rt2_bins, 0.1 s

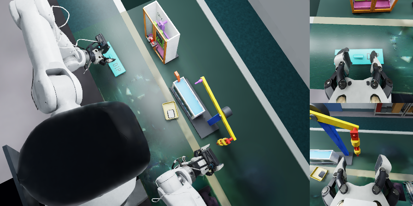R 423 -177 212, 94 8 -34, 8 -100 0, 90. L 215 515 76, 79 5 -61, 6 -100 0, 59. Camera 187 -75 1213, 10 21 -97, 90 -45 0

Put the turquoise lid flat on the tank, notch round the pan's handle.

0 128 128 128 128 128 128 65 126 129 127 128 129 128 127
